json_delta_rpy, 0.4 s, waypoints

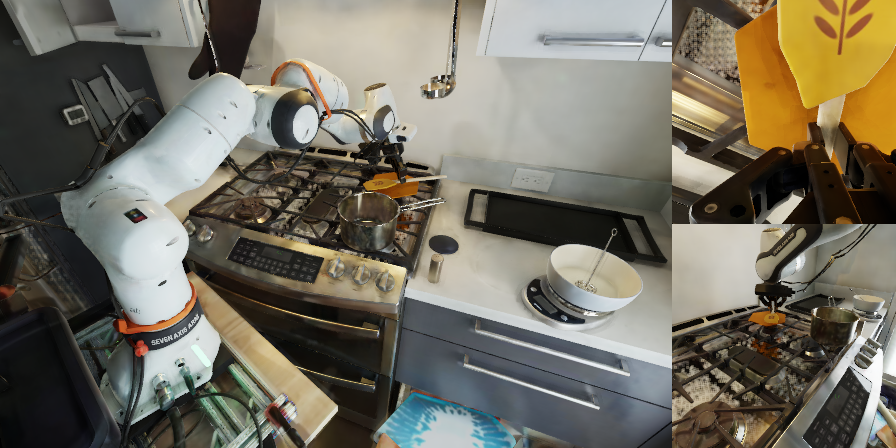R 845 29 83, 29 -19 -94, 57 82 1, 14. Camera -65 -522 661, 57 56 -60, 68 -73 -3

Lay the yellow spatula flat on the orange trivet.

{"arm": {"position": {"x": 12.0, "y": 8.6, "z": -14.2}, "rotation": {"roll": -1.4, "pitch": -0.9, "yaw": 1.0}, "grip": 0.00}}
